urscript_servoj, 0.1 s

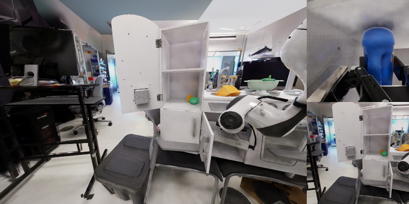R joints -19 72 8 -82 -122 129 147, 711 -273 52, 47 -75 -46, 85 53 -1, 46. Camera 313 370 380, 92 -30 -24, -31 -95 -3
servoj([-0.3342, 1.2520, 0.1423, -1.4291, -2.1214, 2.2538, 2.5638])
rq_move(121)

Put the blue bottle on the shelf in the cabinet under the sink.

servoj([-0.3372, 1.2596, 0.1445, -1.4262, -2.1341, 2.2611, 2.5704])
rq_move(167)
